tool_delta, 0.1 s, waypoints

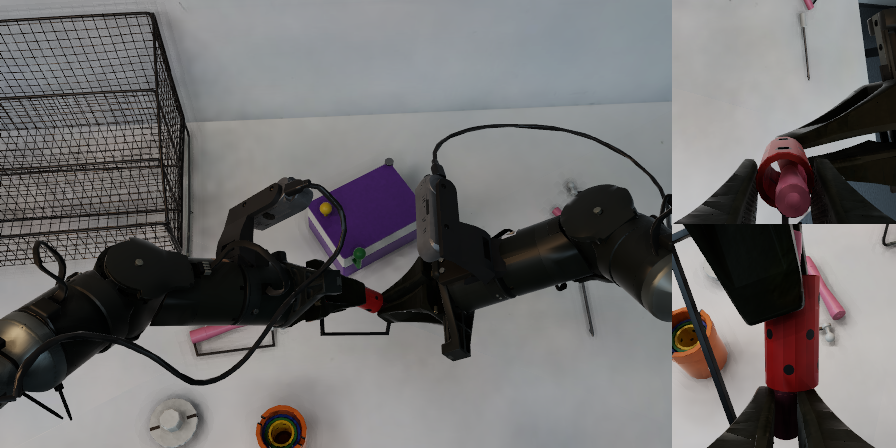R 57 613 251, -77 64 -3, 5 11 99, 11. L 8 588 252, 79 58 21, 61 -77 -16, 21. Camera 783, 0 87 49, 100 0 0

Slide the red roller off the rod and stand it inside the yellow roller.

R501500501501500500489 L502497501501501500494
